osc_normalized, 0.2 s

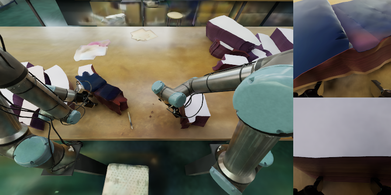R 310 -244 11, -4 -58 -81, -100 6 1, 87. L 397 384 14, 34 -50 -79, -83 -56 0, 87. Camera -112 -2 762, 58 0 -81, 0 -100 0

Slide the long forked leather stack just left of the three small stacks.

[0.000, -0.047, 0.000, -0.001, -0.009, -0.011, -0.99, 0.044, 0.056, 0.001, 0.000, -0.001, 0.053, -1.00]
